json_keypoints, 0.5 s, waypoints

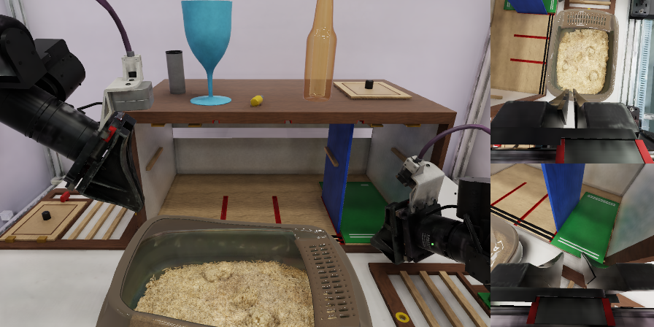R 376 -242 56, 87 41 -28, 45 -89 9, 38. L 259 165 197, 14 -78 -61, -99 -13 -5, 10. Camera -145 6 425, 92 2 -40, 2 -100 0
{"right": {"points": [272.2, -291.9, 88.7, 363.3, -216.5, 53.0, 389.5, -268.5, 58.3]}, "left": {"points": [242.8, 258.2, 270.4, 244.2, 162.7, 196.2, 274.0, 166.7, 197.7]}}

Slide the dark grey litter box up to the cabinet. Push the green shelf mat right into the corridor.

{"right": {"points": [279.8, -293.6, 70.7, 370.2, -217.3, 35.3, 397.0, -268.7, 40.7]}, "left": {"points": [229.0, 339.3, 225.7, 249.8, 232.8, 173.6, 269.1, 237.6, 175.4]}}
